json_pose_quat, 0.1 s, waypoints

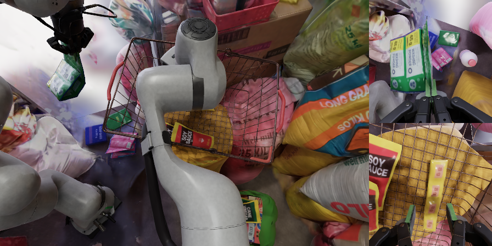R 492 134 509, 8 12 -99, 74 66 14, 54. L 359 482 615, -20 22 -96, 96 -17 -24, 4. Camera 184 -80 1122, 34 25 -91, 59 -81 0
{"right": {"position": [0.492, 0.134, 0.509], "rotation": [0.013, 0.404, 0.912, 0.072], "gripper": 0.054}, "left": {"position": [0.359, 0.482, 0.615], "rotation": [0.150, -0.766, -0.625, 0.008], "gripper": 0.004}}

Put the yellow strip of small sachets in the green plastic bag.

{"right": {"position": [0.491, 0.128, 0.504], "rotation": [0.015, 0.406, 0.912, 0.064]}, "left": {"position": [0.359, 0.484, 0.613], "rotation": [0.157, -0.765, -0.625, 0.004], "gripper": 0.000}}
